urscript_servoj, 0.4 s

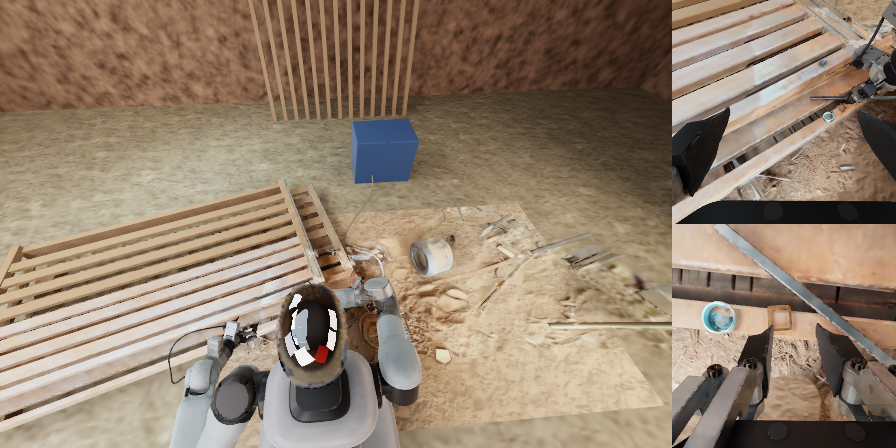R joints 2 84 -77 73 122 -22 54, 448 96 166, 27 9 -96, 37 -93 2, 31. L joints 122 -65 -70 -136 -34 26 24, 302 327 436, 78 -23 -58, -28 -96 0, 92. Camera -100 -35 1562, 63 -4 -77, -7 -100 -1
servoj([0.0326, 1.4592, -1.3430, 1.2777, 2.1261, -0.3792, 0.9368]) # right
rq_move(168) # right
servoj([2.1214, -1.1305, -1.2247, -2.3722, -0.5928, 0.4540, 0.4264]) # left
rq_move(0) # left

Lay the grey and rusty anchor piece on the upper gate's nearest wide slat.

servoj([0.0550, 1.2789, -1.2848, 1.5696, 2.1193, -0.1118, 1.1360]) # right
rq_move(165) # right
